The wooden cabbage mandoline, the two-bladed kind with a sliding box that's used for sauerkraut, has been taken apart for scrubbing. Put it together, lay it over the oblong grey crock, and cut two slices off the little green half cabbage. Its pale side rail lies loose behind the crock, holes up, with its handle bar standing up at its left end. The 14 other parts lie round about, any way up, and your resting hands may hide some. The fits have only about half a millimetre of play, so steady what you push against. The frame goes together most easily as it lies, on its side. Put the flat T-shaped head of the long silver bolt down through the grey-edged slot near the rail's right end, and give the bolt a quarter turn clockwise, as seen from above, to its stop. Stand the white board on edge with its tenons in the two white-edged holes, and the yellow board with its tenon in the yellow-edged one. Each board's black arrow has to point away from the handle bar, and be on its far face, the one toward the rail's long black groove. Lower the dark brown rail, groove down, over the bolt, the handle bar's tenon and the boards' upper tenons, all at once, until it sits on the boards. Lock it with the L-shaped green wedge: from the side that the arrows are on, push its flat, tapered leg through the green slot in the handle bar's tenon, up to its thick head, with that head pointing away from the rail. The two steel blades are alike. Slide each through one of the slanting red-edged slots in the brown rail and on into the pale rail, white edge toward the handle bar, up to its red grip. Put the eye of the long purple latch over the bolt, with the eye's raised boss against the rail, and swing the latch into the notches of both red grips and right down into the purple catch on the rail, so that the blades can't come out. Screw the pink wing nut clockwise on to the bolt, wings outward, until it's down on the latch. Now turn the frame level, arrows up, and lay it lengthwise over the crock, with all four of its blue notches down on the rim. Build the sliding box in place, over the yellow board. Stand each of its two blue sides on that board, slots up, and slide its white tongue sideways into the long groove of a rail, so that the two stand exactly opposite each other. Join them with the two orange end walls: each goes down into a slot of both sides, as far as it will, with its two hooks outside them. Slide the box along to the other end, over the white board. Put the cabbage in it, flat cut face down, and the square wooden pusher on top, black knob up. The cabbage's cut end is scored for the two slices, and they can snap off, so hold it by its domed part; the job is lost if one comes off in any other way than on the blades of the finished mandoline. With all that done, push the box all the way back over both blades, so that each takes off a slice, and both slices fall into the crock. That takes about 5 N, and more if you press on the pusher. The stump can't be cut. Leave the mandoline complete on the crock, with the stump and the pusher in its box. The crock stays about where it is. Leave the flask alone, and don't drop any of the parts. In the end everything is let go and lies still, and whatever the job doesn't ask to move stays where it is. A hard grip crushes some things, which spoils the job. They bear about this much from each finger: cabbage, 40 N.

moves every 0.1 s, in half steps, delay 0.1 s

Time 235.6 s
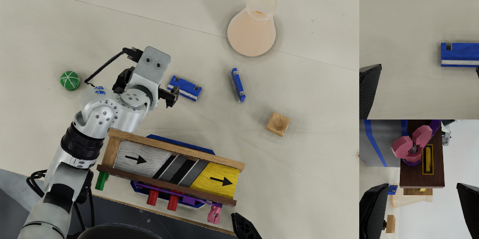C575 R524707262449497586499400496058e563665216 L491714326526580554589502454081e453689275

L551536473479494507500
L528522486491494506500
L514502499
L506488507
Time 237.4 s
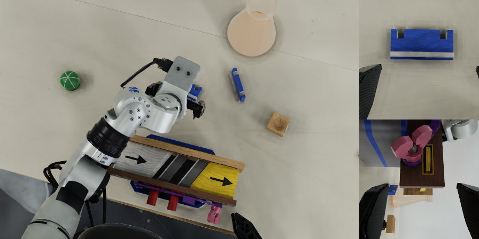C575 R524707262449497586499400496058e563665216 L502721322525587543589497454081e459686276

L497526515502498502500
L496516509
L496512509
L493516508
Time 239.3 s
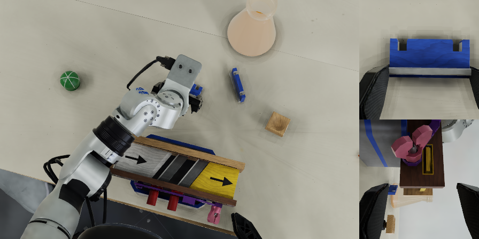C575 R524707262449497586499400496058e563665216 L502728325524586544589499455065e460684277

hold
hold
hold
R525488491506502509500 L500490498
R547476482514504515500 L500478498
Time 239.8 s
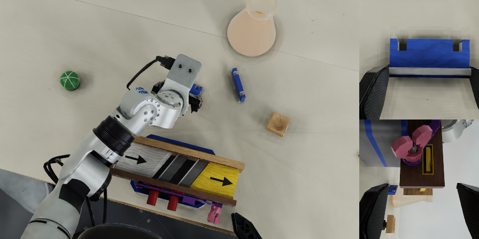C575 R524706262449496586499400495058e563665216 L502728326524586544589498455065e460685277

R586462502523524522500 L499460496512506497490
R612454527531542528500 L507442494525512493490
R617452561528558533500 L513416493546520484490
R609454579522564536500 L514400491557526481490
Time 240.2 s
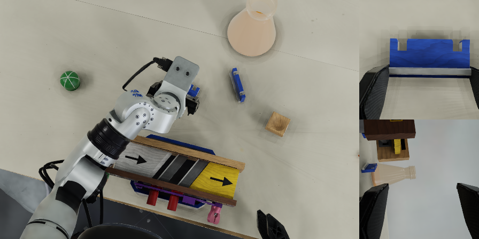C575 R539700263464479591510402481058e563664216 L501723324525583549588502452065e457687276

R589452591514562546466e500510500 L515390486565530480490
R579454591509560553466e500512500 L520390481568532481490
R561450591510548563479 L520394479569532479490
R550446591513540569500 L520396477567532479490
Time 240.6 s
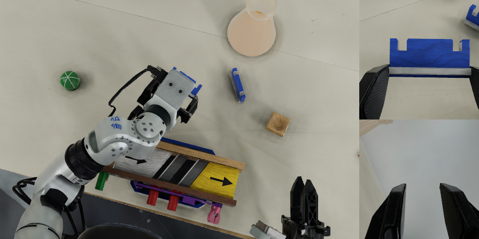C575 R554693278506470595526409469026e563666217 L501708322542559569579513441065e446692273

R528452582512524575500 L519398475567532479490
R512456575513514577500 L519398473567532479490
R486452568516496576500 L516398472569532479490
R467446566520484575500 L516394470569534477490
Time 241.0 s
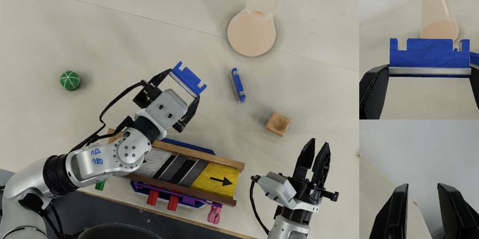C575 R559686292532474591556428459024e563667221 L503694319559526576570530435065e435691270

R444438561525470570500e496528517 L516396468569534477490
R429430558530460563500e492534520 L513398466567532479490
R414414549534450552500 L514404468563530480490
R407402543536444543500 L510412471560526483490
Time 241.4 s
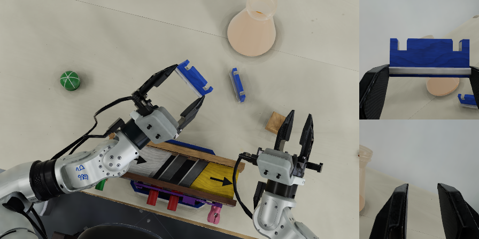C575 R548679302525476594586462467024e562671224 L505678315574491567562547438065e428689269

R400394530534438534500 L511426473548522486490
R400392522533434528500 L509438477539516490490
R408394510525430521500 L505462487523508493490
R414398500520426516500 L501478494511504496490e503506497
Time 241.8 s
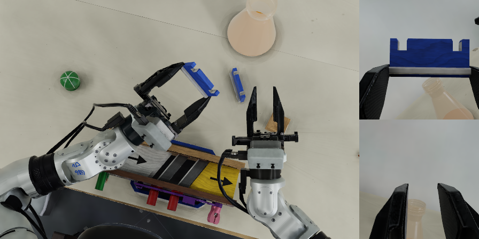C575 R530664307494463593599483499024e561672229 L507667311580470553559558444065e428688269

R432416490506426511500 L499486496505502497490
R446430485497426507500 L496486499
R464460485482432504500 L494486501
R473478489474434504500e503472497 L494488501
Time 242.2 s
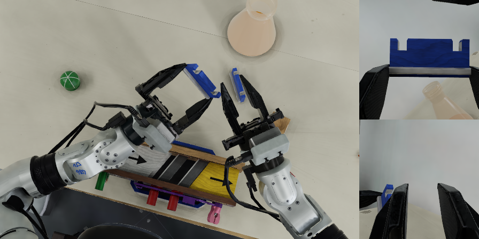C575 R517654306455464582589488544024e562667231 L508666310580468551558559445065e429688269

R487504495463446500500e502480500 L496492501
R492518500461452498500 L498496500
R498516500467466497500
R501510504475476497500
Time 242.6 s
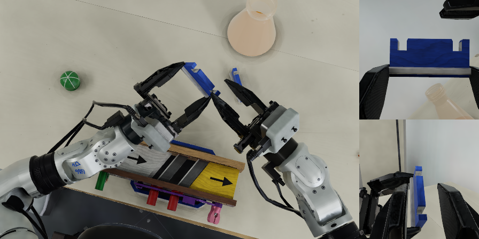C575 R514658305429483569569501572024e563663230 L507665310580467550559559445065e428688269

R500500502487486499500
R503488503
R501482504
R501476504507500503500
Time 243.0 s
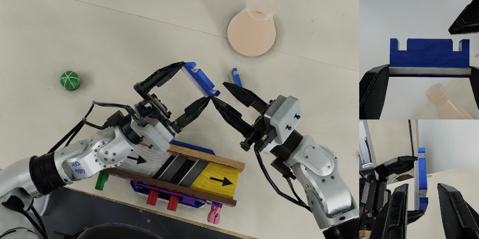C575 R514662305423492564563508577024e562662232 L507665310580467550559559445065e429688269

R500476502507500505500
R500480502505500503500
R500486502
R500492500
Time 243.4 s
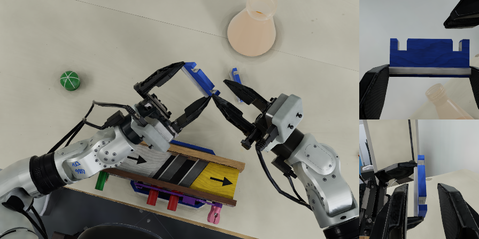C575 R514660305423490564563507577024e562662232 L507665310580467550559559445065e429688269

hold
hold
hold
hold
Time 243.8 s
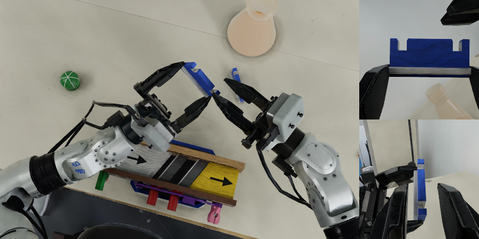C575 R514659305423489564563507577024e562662232 L507665310580467550559559445065e429688269

R488506509
R477510517500500498500
R479512515
R483516516
R485514514
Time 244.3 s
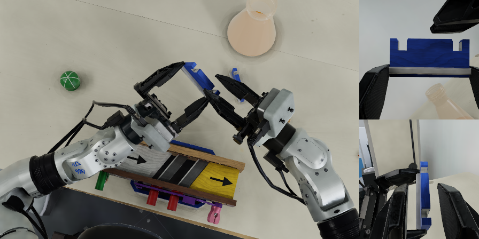C575 R511659307423489563563507578024e561664235 L507665310580467550559559445065e429688269

R483512514
R486512511
R488510511
R488508511
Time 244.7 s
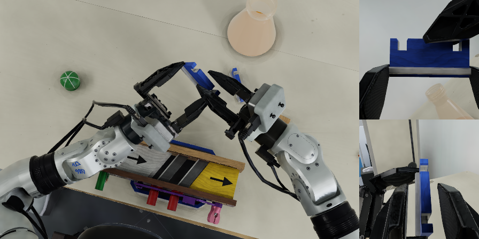C575 R508661309423489563563508577024e560665237 L507665310580467550559559445065e429689269

R488508511
R490508508
R493508506499500496476
R497504503499500496476
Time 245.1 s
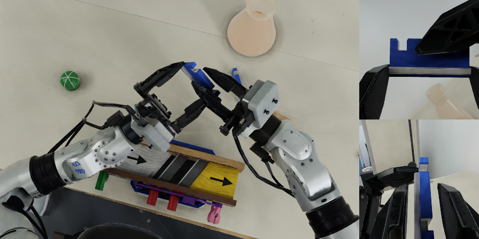C575 R507662311423490563563508577017e560666239 L507665310580467550559559445065e429689269

R496502501500498498490
R496504501500498498494
R496504501500500498494
R498502500500500498494
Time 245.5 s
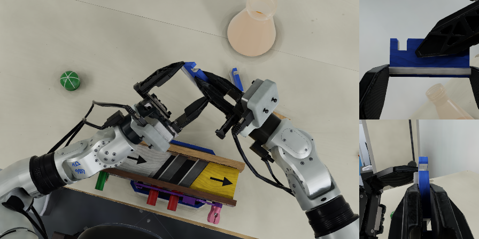C575 R507662311423490563563507578007e560666240 L507665310580466550559559446065e429689269

hold
hold
hold
hold
L500500498500500500515
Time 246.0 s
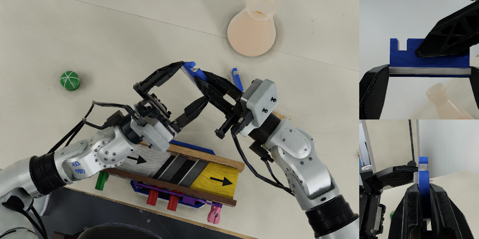C575 R507662311423490563563507577007e560666240 L507665311579466551560559446065e428689269

L500498498500500500515
L492502493500500500512
R500494498 L481506490
R503470487503498503494 L470512482
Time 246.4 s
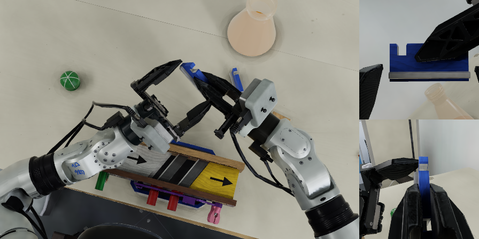C575 R506663311423492563563508577007e560666239 L507666310580468550559559445079e428688268

R509444477503496505494 L460510476
R505452440497480488494 L470514476493508506500
R498476406492464471494 L483518479485516514500
R499530390482458455494 L491532477468528523500
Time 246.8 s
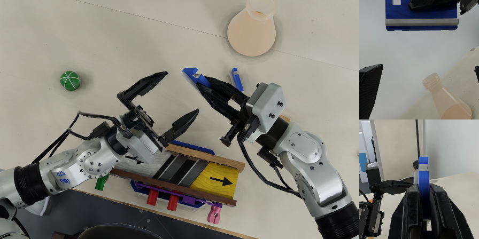C575 R507656304418495558557504582007e561661236 L502670306582472549555560443079e421687264

R501568393476460448494 L492548473458534532500
R513604407476468446494 L490554472453536537460
R521624418474476444494 L489556470451536537460
R522638430478482454494 L490556472449536540461
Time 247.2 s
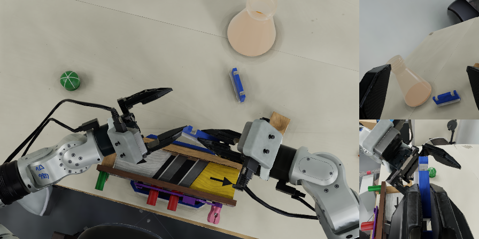C575 R508667286411527536537499593007e563653227 L500678301594501534529553420055e416679264

R517638437483484461494 L490556472449536540481
R511614455493490475494 L485562477450534542493
R504586471499494486494 L482568475448534542500
R501556485501496494494 L483566477452532541500
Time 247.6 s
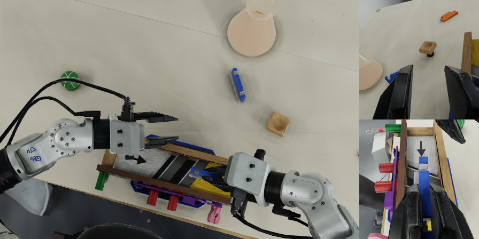C575 R510689276416548525528500596007e563653224 L499687295595530506496532405026e416673266

R500540490 L483562479453528539500
R503522495 L486552485462520533500
R503514497 L490542490471514525500
R503508497 L493524497483506514500
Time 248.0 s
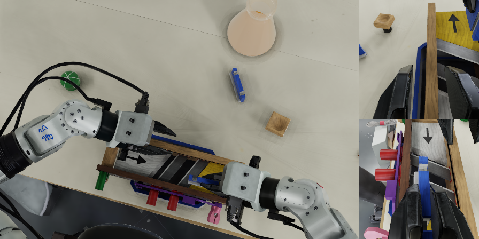C575 R509694275416550524526498597007e563655224 L497697290585548480474506404026e420672271

R503508497 L495510503493500506500
R503508497e501510496 L495502507
R503508497 L497500507
R504502501 L498500509
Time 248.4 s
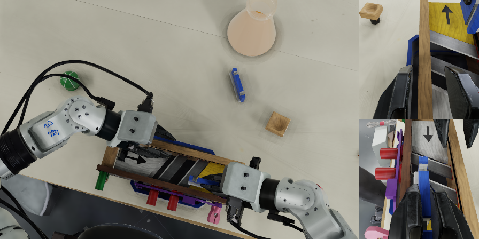C575 R509695274416549524527499596007e563656224 L497699290583551475471500404026e421673272

L497498507
L497500507
L499498504
hold
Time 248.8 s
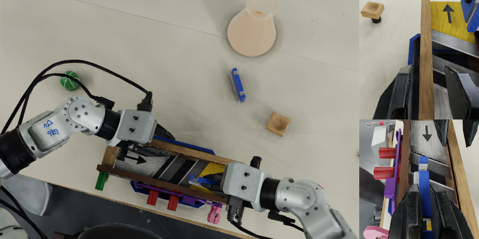C575 R510695275416550524527499596007e563657223 L497699290583551476472500404026e421672272

hold
hold
L512506499
L522510497
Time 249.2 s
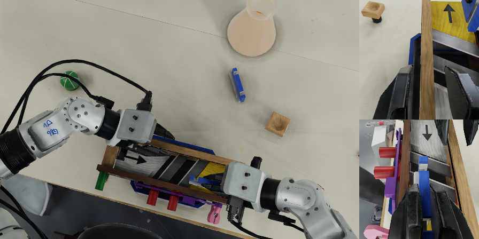C575 R510695275417550524527499596007e563657223 L497699290583551476472500404026e421673272

L520512496
L516514497
L516512497
L517512494
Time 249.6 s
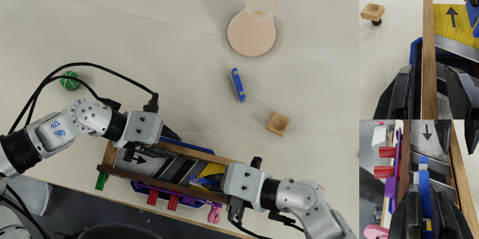C575 R510695275417550524527499596007e563657223 L500701290583550476473499404026e423674273

L518510496
L514508497
L512508497
L511510496
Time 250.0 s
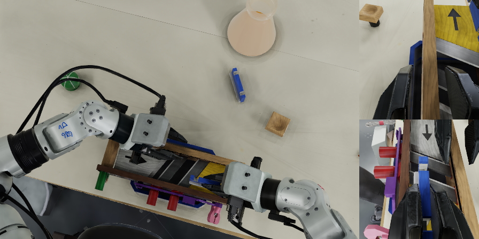C575 R510695275417550524527499596007e563657223 L502702289583550476473499404026e424675274

L511508496
L507506496502502502473
L503504497502502502473
L503502497502502500488
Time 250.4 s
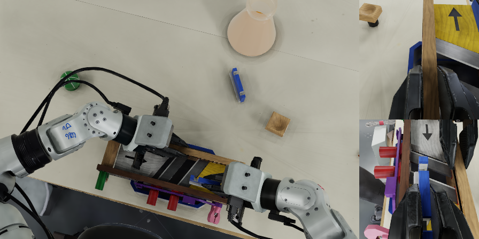C575 R510695275417550524527499596007e563657223 L504703289583550476473499404012e425676274

L503502497502502500489
L504502499502500500489
hold
hold
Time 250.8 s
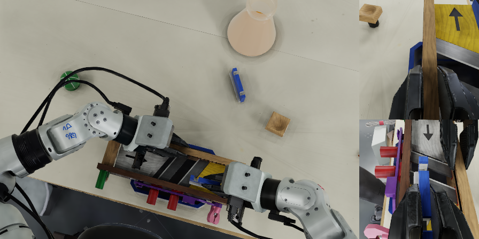C575 R510695275417550524527499596007e563657223 L504703289583550476472500404012e425676274

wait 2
R498506500
R498510498500502500494
R498514498
R497516497
R498514498
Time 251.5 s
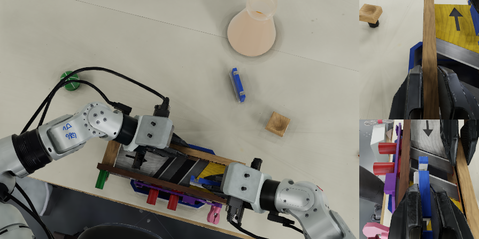C575 R510697274417550525528499596007e563657223 L504703289583550476472500404012e425676274

R498514498
R498512500
R498510498
R498510498
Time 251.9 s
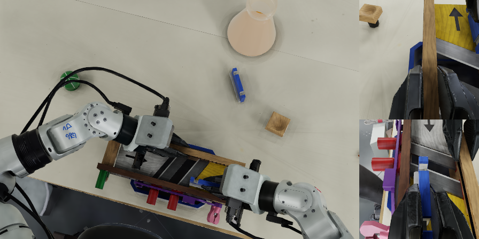C575 R510699274417550525528499596007e563659223 L504703289583550476472500404012e425676274

R498508498
R495504497
R497502495
R496502493
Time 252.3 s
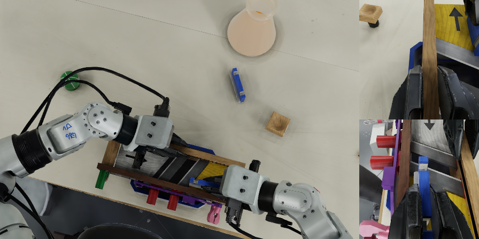C575 R510700274417550525528499596007e563659223 L504703289583550476472500404012e425676274

R496502489
R499500488
R499500488
R502500489
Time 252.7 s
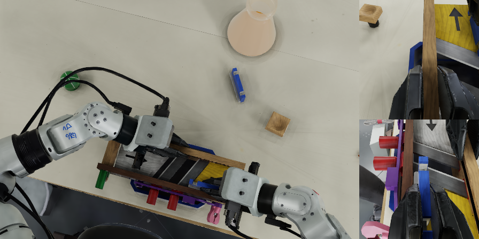C575 R510700273417550525528499596007e563659223 L504703289583550476472500404012e425676274

R502500489
R502500489
R504502489
R504502491
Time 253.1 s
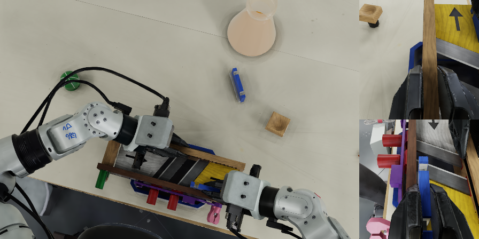C575 R510700272417550525528498596007e563658222 L504703289583550476472500404012e425676274

R506502490
R506502490
R506500490
R504502491
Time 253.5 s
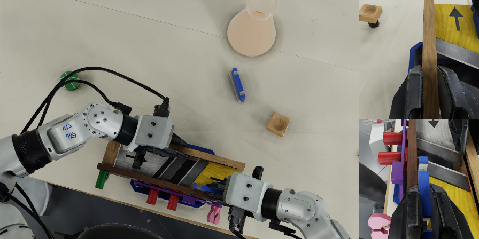C575 R511700272417550526529498596007e563657221 L504703289583550476472500404012e425676274

R500502492
R498502492
R498502492
R498502492
